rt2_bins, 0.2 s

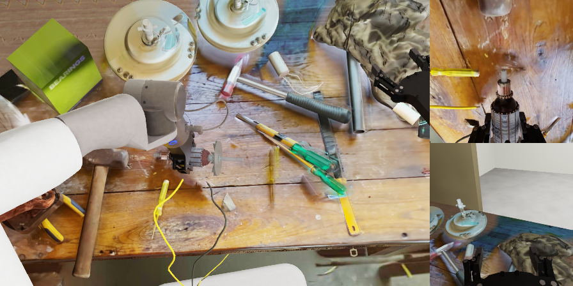R 471 -337 224, 94 25 -24, 26 -97 0, 70. L 407 51 69, -1 -15 -99, 96 -27 3, 39. Camera 100 49 1030, 32 -5 -95, -16 -99 0

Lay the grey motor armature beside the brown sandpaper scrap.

0 128 128 128 128 128 128 0 125 135 127 127 127 93 255
